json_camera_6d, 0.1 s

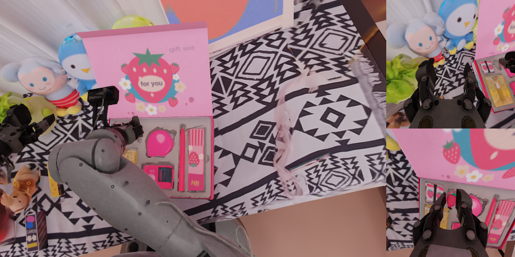R -170 -8 661, 9 -28 95, 98 -15 -14, 23. L -401 -35 611, 30 -65 70, 95 22 -21, 65. Camera 705, -16 -21 -96
{"right": {"position": [-0.170, -0.008, 0.661], "rotation": [-0.185, -0.947, -0.262, 0.978, -0.152, -0.140], "gripper": 0.023}, "left": {"position": [-0.401, -0.035, 0.611], "rotation": [0.020, -0.726, -0.688, 0.953, 0.221, -0.205], "gripper": 0.065}}

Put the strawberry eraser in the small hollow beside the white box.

{"right": {"position": [-0.166, -0.002, 0.677], "rotation": [-0.186, -0.960, -0.210, 0.978, -0.159, -0.136], "gripper": 0.000}, "left": {"position": [-0.401, -0.035, 0.611], "rotation": [0.021, -0.725, -0.688, 0.954, 0.221, -0.204], "gripper": 0.066}}
